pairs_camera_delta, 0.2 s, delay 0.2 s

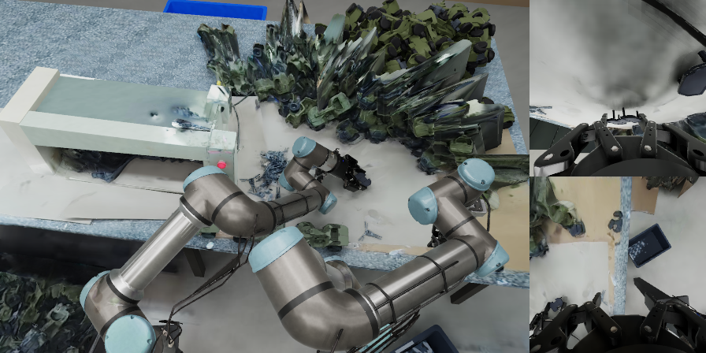R 475 160 1130, 0 55 84, -7 84 -54, 87. L 372 15 1472, 80 38 46, 8 -83 55, 67. Camera 1269, 0 -54 -84

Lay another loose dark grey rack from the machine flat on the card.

R: position x=+0 y=+0 z=+0 rotation rx=+0.1 ry=+0.0 rz=+0.0 grip=+1 | L: position x=+0 y=+7 z=+10 grip=+21
